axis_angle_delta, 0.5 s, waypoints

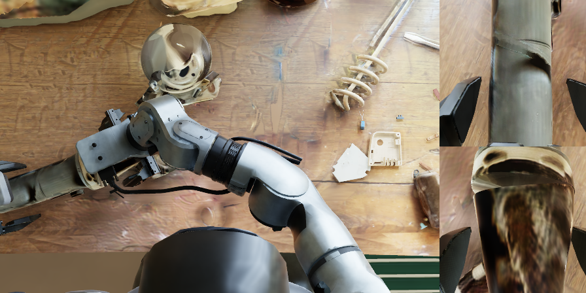R 203 172 34, -25 51 -82, 90 43 -1, 81. L 144 311 34, 20 -64 -74, -95 -33 2, 77. Camera 135 11 865, 11 -1 -99, 2 -100 1

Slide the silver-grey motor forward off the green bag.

right position: 0.1 -0.2 0.0; rotation: -0.42 0.78 -0.46 0.7; gripper: 8.2
left position: 0.2 0.1 0.2; rotation: 0.16 -0.95 -0.26 0.8; gripper: 7.9
